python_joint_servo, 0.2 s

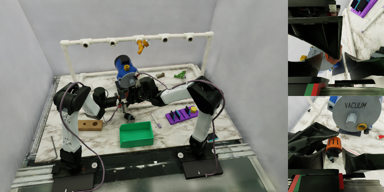R joints 42 92 47 21 6 15, 339 -7 142, 75 53 -40, 50 -85 -20, 53. L joints -26 112 38 69 52 67, 358 11 129, 21 -98 -5, -44 -5 -90, 78. Camera -425 22 886, 71 -9 -70, -12 -99 0
right.servo_j([0.732, 1.605, 0.828, 0.361, 0.113, 0.262])
right.gripper.move(0.053)
left.servo_j([-0.456, 1.949, 0.668, 1.211, 0.906, 1.162])
left.gripper.move(0.078)

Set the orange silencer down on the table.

right.gripper.move(0.012)
left.servo_j([-0.454, 1.947, 0.667, 1.215, 0.908, 1.164])
left.gripper.move(0.074)
